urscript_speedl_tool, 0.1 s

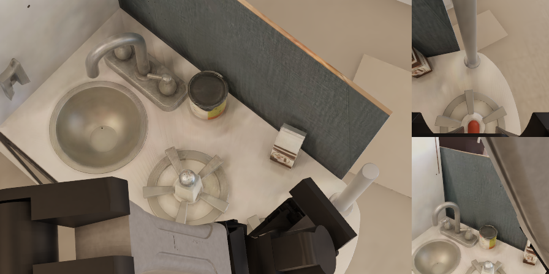R 112 970 149, 49 81 33, 58 -3 -81, 44. Camera 1054, 0 95 32, 100 0 0

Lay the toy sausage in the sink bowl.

speedl(in_tool([0.011, 0.005, 0.001, -0.01, 0.05, 0.01]), a=5)
rq_move(102)
